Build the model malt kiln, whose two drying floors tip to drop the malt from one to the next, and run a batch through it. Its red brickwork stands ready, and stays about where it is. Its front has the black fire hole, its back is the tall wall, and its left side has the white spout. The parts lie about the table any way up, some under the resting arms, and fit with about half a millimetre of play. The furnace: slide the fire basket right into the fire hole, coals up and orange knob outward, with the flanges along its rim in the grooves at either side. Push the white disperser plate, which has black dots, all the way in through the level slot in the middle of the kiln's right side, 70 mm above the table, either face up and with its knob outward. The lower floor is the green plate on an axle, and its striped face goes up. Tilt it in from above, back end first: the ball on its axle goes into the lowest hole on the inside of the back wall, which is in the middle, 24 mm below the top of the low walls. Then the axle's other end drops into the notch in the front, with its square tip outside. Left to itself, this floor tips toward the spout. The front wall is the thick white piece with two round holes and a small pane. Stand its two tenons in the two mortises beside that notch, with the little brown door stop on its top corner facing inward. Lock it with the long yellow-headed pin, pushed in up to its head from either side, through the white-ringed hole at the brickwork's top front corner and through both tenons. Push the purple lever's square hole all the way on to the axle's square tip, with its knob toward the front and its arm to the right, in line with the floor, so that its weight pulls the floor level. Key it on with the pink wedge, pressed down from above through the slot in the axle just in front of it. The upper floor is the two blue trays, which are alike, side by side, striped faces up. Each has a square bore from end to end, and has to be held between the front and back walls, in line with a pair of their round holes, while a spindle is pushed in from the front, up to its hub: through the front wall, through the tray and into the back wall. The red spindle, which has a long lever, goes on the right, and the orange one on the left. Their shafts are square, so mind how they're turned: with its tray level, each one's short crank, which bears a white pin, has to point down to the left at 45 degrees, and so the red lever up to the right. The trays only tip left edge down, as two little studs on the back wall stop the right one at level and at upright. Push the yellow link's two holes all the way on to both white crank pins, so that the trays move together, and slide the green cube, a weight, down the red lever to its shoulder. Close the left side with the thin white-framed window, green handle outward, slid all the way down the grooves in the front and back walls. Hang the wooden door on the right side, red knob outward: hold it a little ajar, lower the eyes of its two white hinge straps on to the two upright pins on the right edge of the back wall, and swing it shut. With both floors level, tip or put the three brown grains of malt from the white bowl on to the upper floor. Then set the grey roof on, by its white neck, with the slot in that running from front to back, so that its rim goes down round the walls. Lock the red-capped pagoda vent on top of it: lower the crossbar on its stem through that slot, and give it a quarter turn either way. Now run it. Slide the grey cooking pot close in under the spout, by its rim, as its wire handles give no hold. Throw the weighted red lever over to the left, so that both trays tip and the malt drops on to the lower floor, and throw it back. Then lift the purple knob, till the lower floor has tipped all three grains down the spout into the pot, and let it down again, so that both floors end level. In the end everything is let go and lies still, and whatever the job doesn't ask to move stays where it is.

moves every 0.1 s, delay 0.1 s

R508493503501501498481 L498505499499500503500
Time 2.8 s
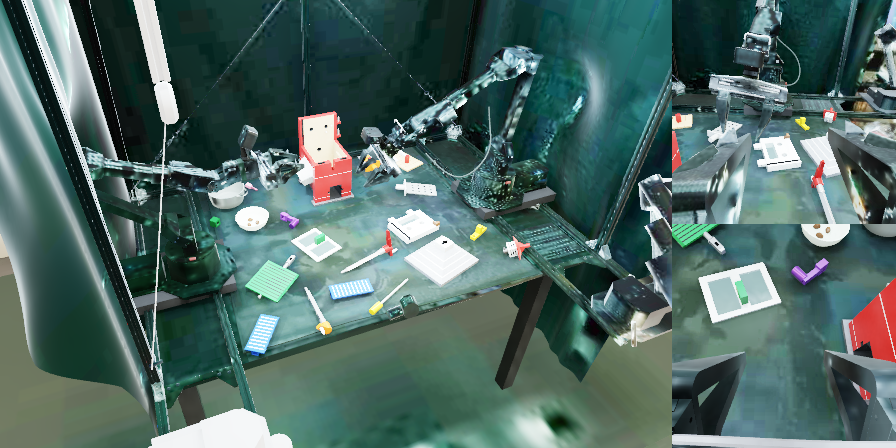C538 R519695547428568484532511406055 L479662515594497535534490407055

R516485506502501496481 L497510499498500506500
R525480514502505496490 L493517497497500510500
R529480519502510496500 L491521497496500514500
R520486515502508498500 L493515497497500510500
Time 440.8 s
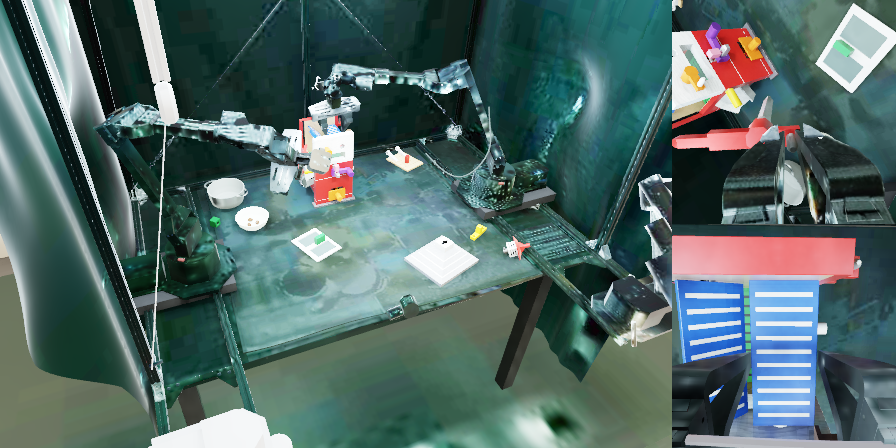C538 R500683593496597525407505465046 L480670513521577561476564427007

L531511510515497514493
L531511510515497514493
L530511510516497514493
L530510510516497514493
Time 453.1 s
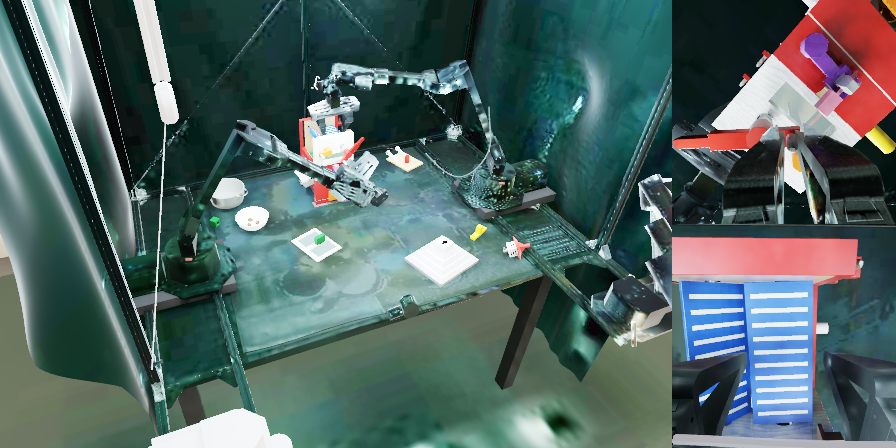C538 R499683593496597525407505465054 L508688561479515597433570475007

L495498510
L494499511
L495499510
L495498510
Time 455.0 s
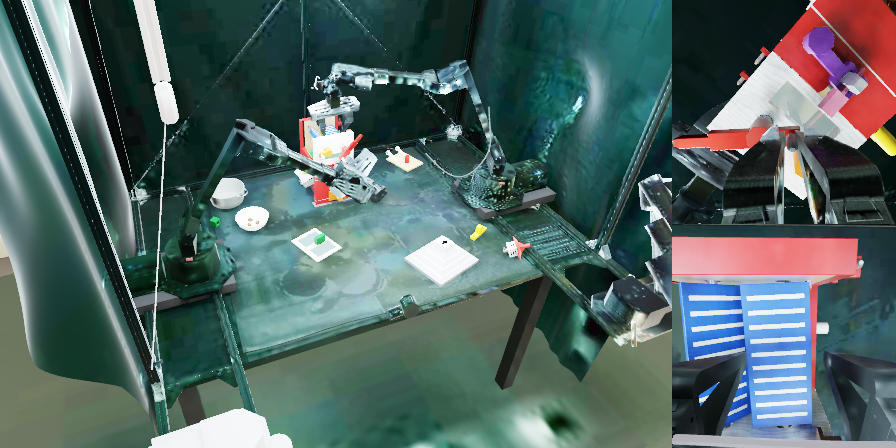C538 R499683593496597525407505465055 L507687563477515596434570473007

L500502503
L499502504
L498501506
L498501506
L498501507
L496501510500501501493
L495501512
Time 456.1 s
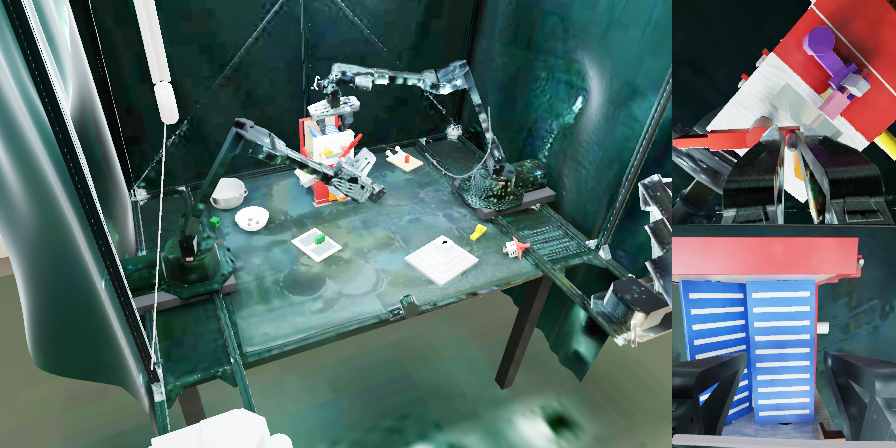C538 R499683593496597525407505465055 L506687565479515597434570474007

hold
hold
L501502499501500501493
L501503497503500502493
L501502497502500502493
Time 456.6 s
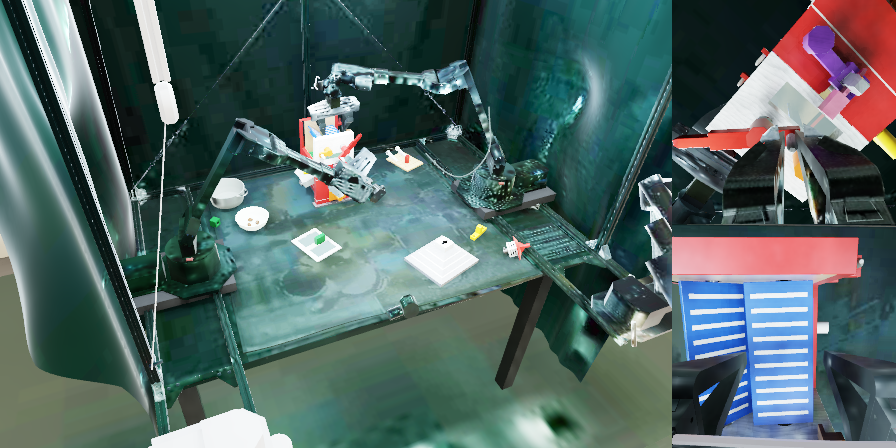C538 R499683593496597525407505465055 L506687564478514597433570475007

L502502498
L501502500
L499501502
L499501503
L499501504
L497501507
L496501509499501500493
L496500510
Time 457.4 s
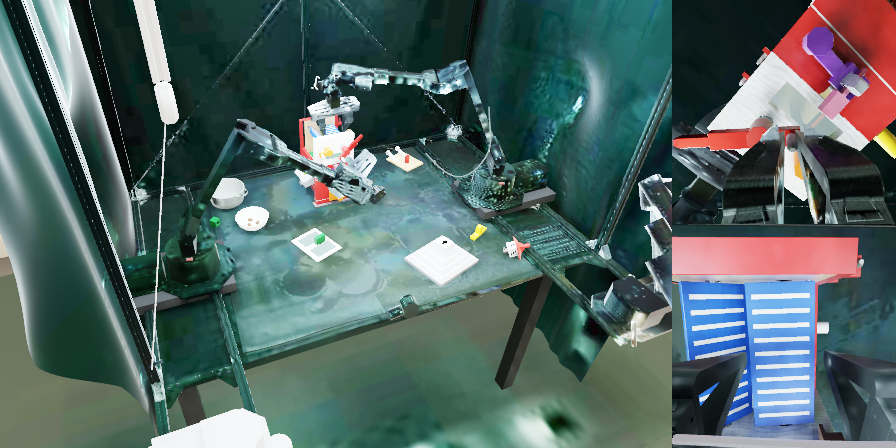C538 R499683593496597525407505465055 L506687565478513597433570475007

L495500509
L500500500
hold
hold
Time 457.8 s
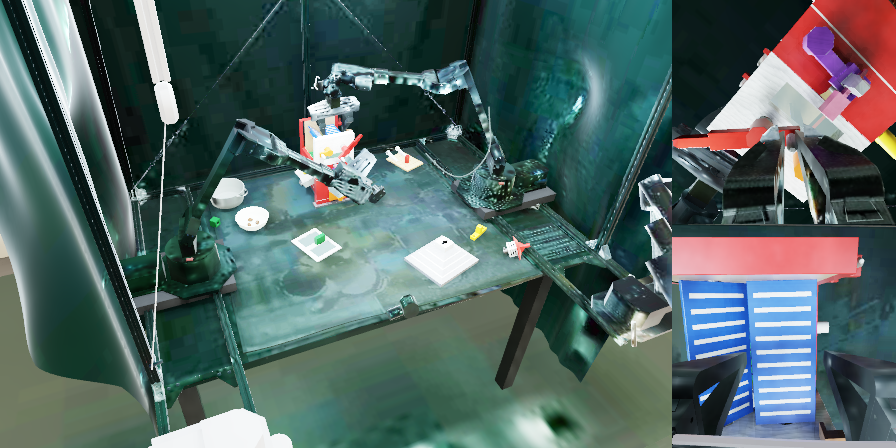C538 R499683593496597525407505465055 L506687565479514597432570476007

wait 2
L500500499
L501500497500499499493
L501500497
L501500497
L500500500
L500501501
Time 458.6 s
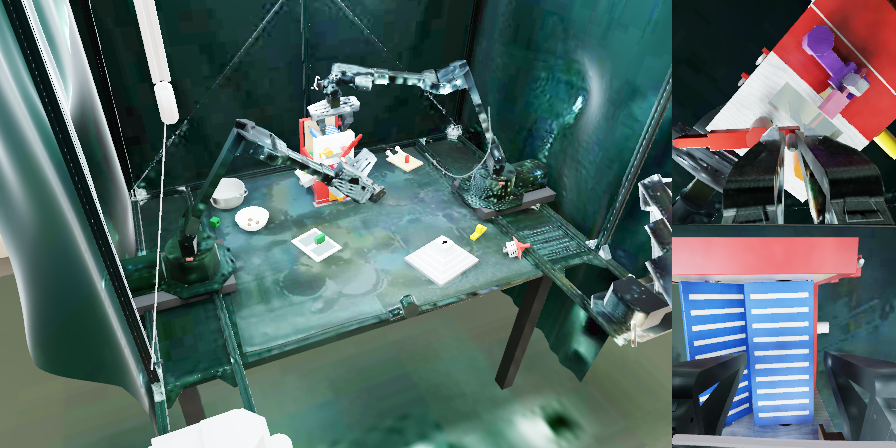C538 R499683593496597525407505465055 L507687565478514597433570475007

L499501502
L499501504
L498500506
L496500509
L496500509
L495500509
L495500510
L495500510
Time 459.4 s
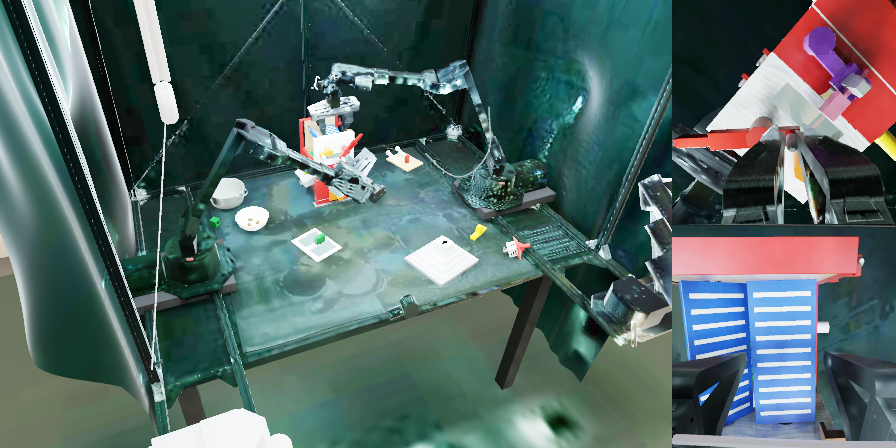C538 R499683593496597525407505465055 L507687565479514597433570475007

L495500509
L500500500500500500493
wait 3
L498500500
L497499499500498500493
L497499499
L498499499
L497499502
L496499505
L496499506
L495499508
L495499509
L494499509
L494499508
L494499508
L494499507
L494499507
L494499507
L494499507
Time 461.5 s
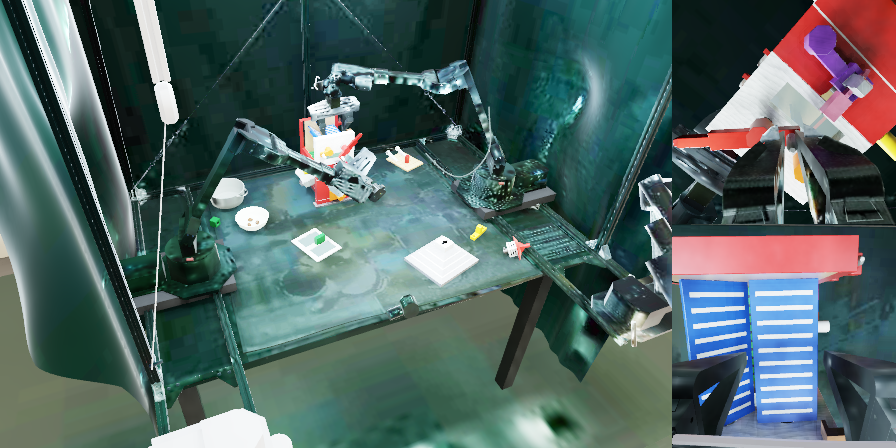C538 R499683593496597525407505465055 L506687566479514597433570475007

L495499506
L498499501
hold
hold
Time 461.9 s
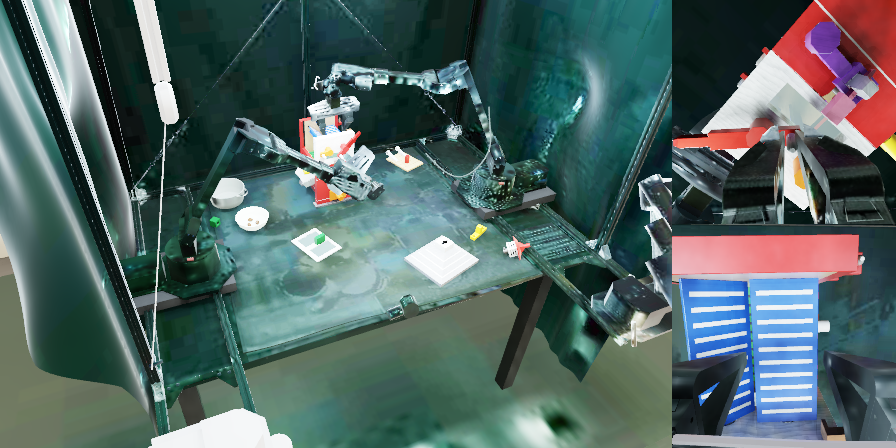C538 R499683593496597525407505465055 L506687568478514597434570475008

L499500499500500500531
L500501499500500501531
L502501498500500500523
L506500494500502500505
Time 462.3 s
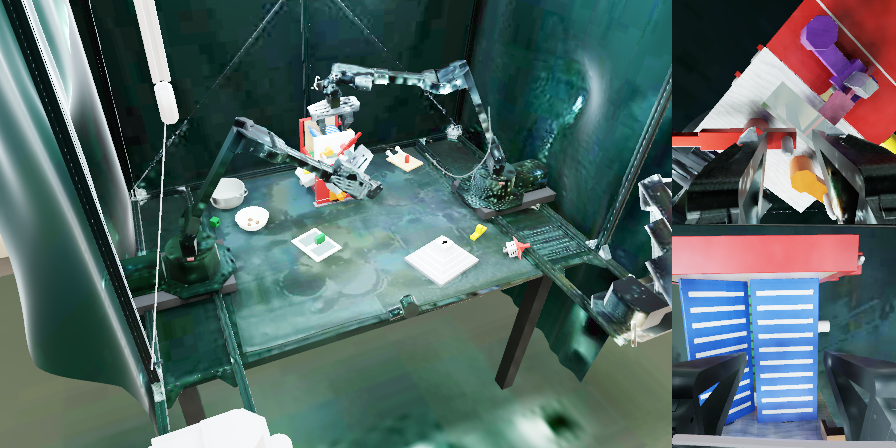C538 R499683593496597525407505465055 L504687569476514596434570473037

L506500494
L506500494
R500493498 L507499491
R501485496 L506498489
R505475491500497500500 L506497486
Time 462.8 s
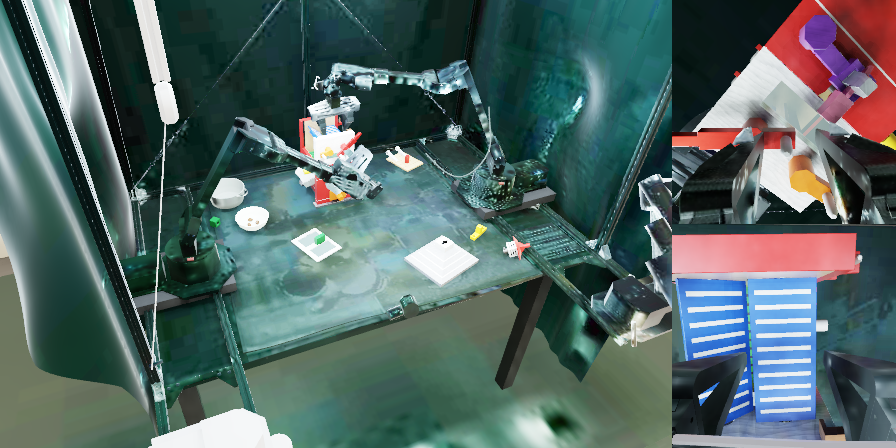C538 R500682593497597525406506465055 L504687568476514596434570473037

R509468487500495500500 L507498483
R519468481499489500500 L508498481501501499500
R527468478499484501500 L508497480
R525477482499486501500 L508498483501501498500
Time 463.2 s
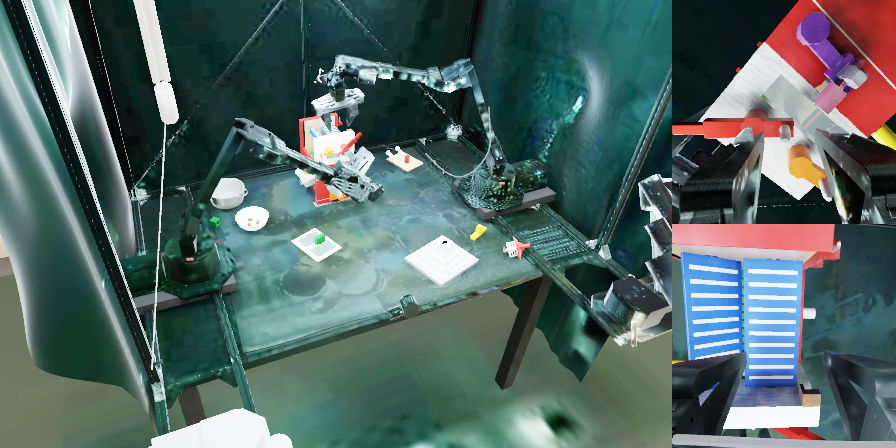C538 R506674588497597524411508455055 L505687564476514596434570473037

R526481483499486500500 L508498484501501496500
R529481482499484499500 L507498484501501495500
R526482484499486499500 L507498485501501496500
R527481482498485499500 L506497487502500494500
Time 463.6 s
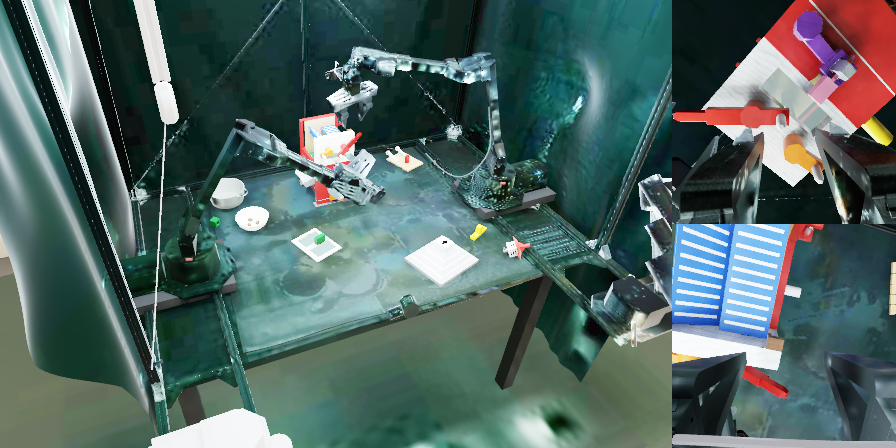C538 R515668583494597523420509440055 L505687561475514596436572473037

R530481481498484499500 L504498490503500492500
R527481483499486499500 L504498492503499492500
R529484482499485498500 L503499492503499492500
R532487480499483498500 L503499492504499491500
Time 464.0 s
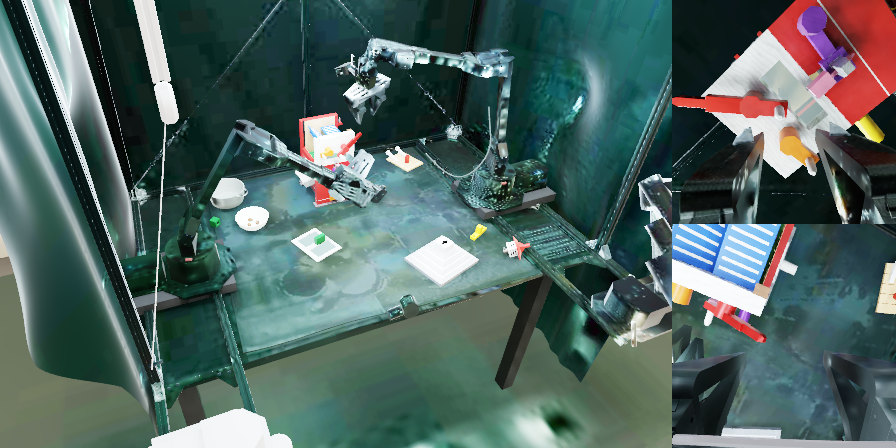C538 R525662577492598520433510427055 L504686560474512596443578474037

R526490483499486498500 L504500492503500493500
R528494482498485498500 L504500492503500493500
R532499481498483497500 L504501491503499492500
R526500484499486498500 L504501492503499494500
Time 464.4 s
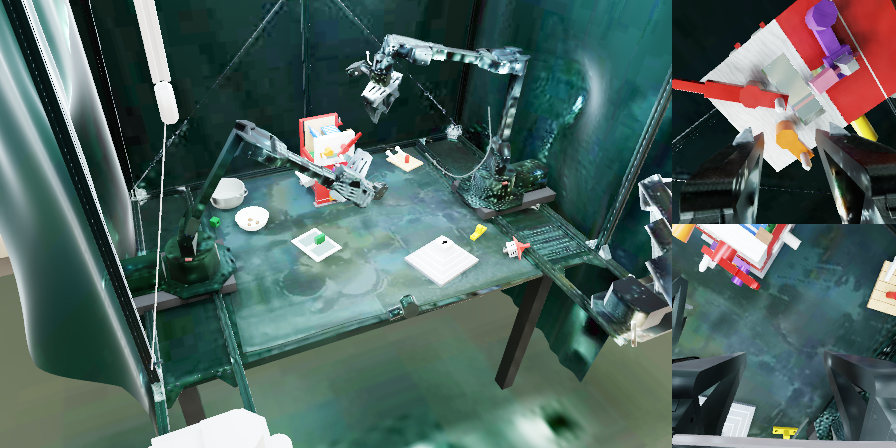C538 R536659572492598517448511415055 L503685559472511595451584476037

R526501482499485498500 L504501492503499493500
R530502481499483498500 L503502492504499492500
R525502483499486498500 L504503492503500494500
R526502482498485498500 L504503492503500494500
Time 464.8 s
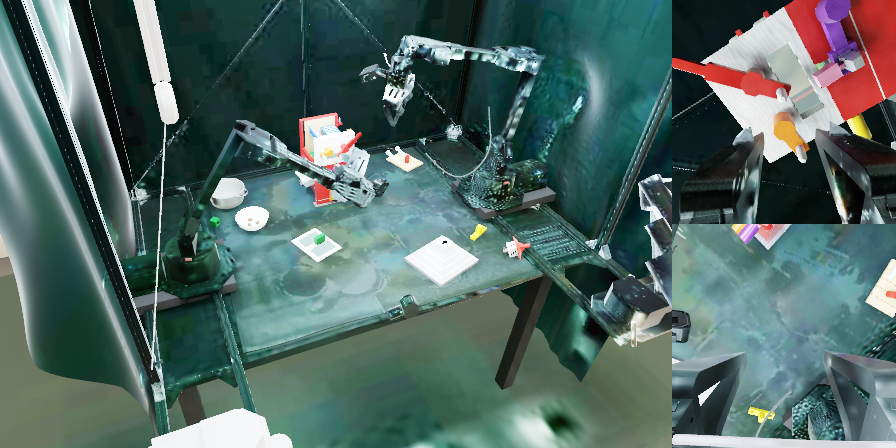C538 R545659566490598515465511407055 L502684558470510595459588478037

R530502481498483497500 L504504492503500493500
R524502484499486497500 L505504492503500494500
R526503483499485497500 L504504491503500494500
R530504481499483496500 L503505491504499493500
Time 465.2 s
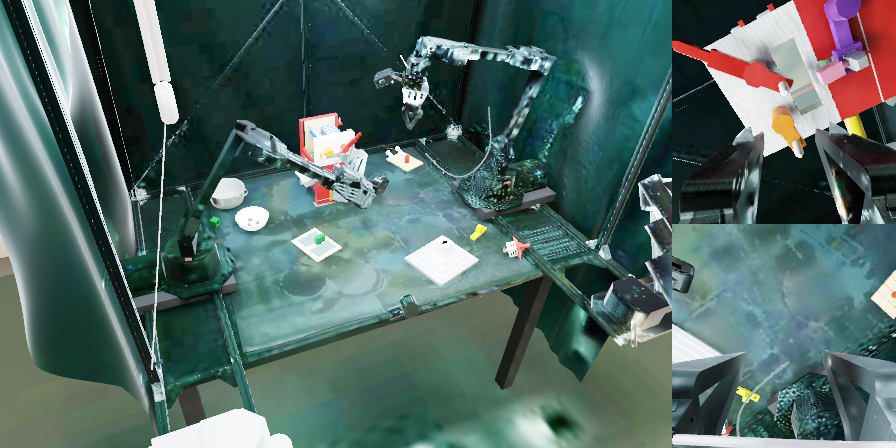C538 R555659562490599512482510402055 L501684557469509594467592480037

R525503484499486497500 L504505492503500494500
R526503482499485497500 L504504492503500494500
R530504481499483496500 L503504492504500493500
R525504483499485496500 L504505492503500495500
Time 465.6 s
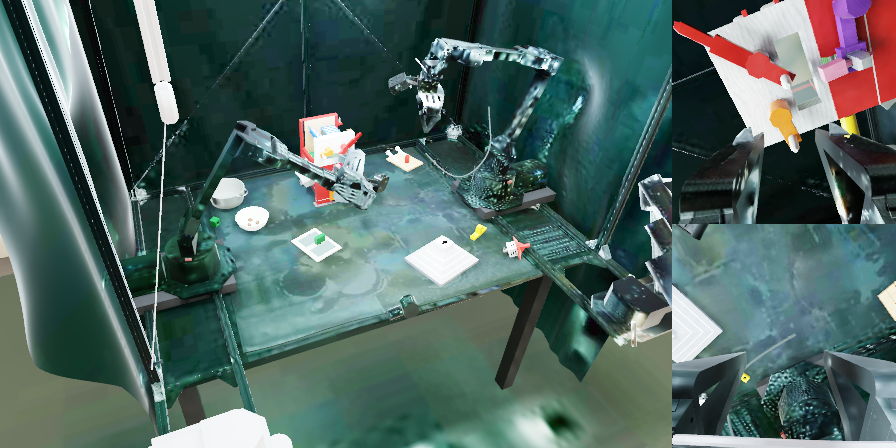C538 R565658556490599509501509400055 L500684556467508594476596483037

R527505483499485496500 L504505492503500494500
R530506481499483496500 L503505491504499493500
R525506483499486496500 L504504492504500494500
R524512483500485496500 L504504492503500495500
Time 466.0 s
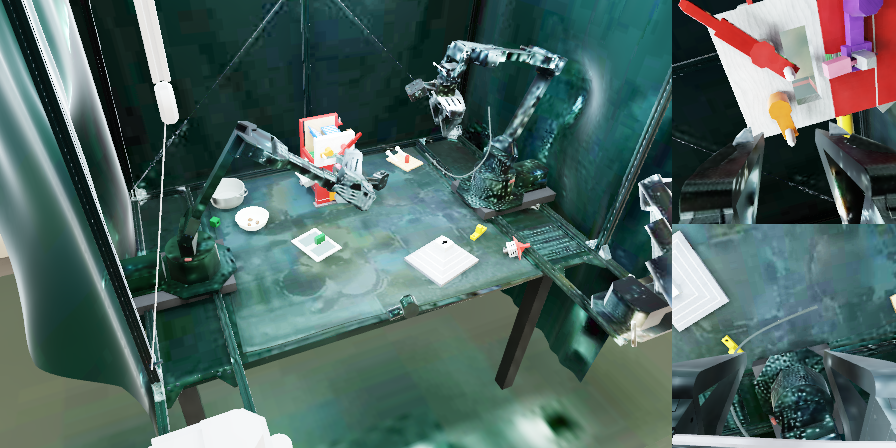C538 R575659550491599506519508402055 L499684555465507593483598487037

R527520483500484496500 L504504492504500494500
R525520483500485496500 L504505492504500494500
R522526484500487496500 L505505492503501494500
R520533486500488496500 L505504492503501495500
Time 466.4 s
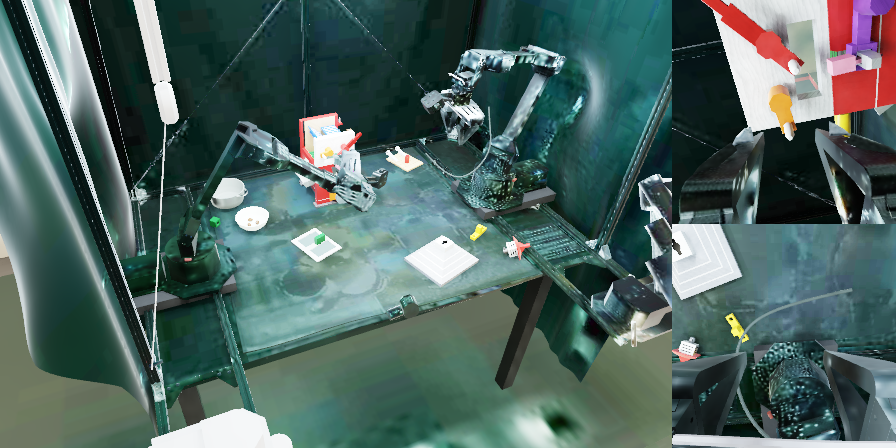C538 R584665546493600504535507406055 L499684554464506593491599491037

R520537485500488497500 L504504492504500494500
R514526489500491497500 L504504493503500496500
R514527490500492497500 L504504493503500496500
R516533490500492497500 L504504492503500495500
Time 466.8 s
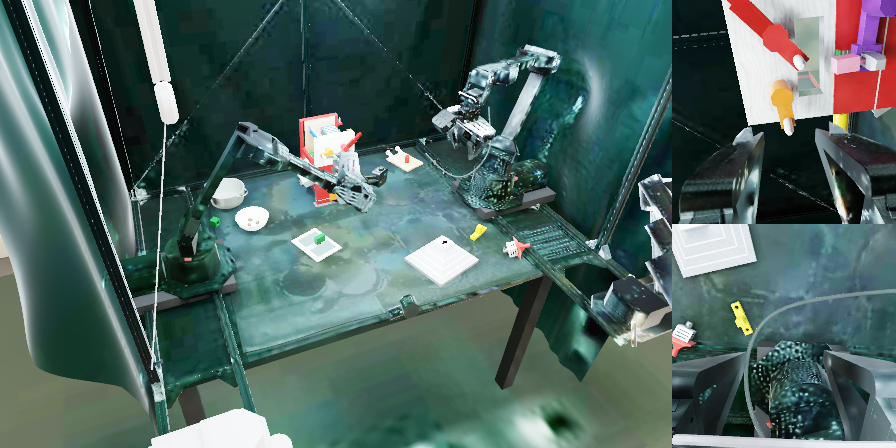C538 R590674543494600503545505411055 L498684554462504592497600494037

R519539487500490497500 L504504492504501494500
R514528490500493497500 L505504493503501496500
R513529490500493497500 L505504493503501497500
R515534490501493497500 L504505493503501496500
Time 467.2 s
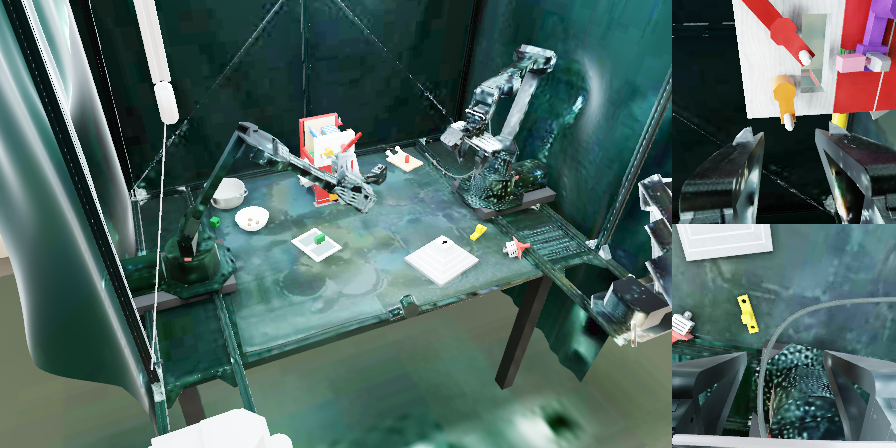C538 R595684540495600501554504416055 L497684553461503592503600498037

R518539488501491497500 L504504493504501495500
R514529491501493497500 L504505493503501496500
R514529492501494497500 L504505494503501497500
R516535492501493497500 L503505493503501496500
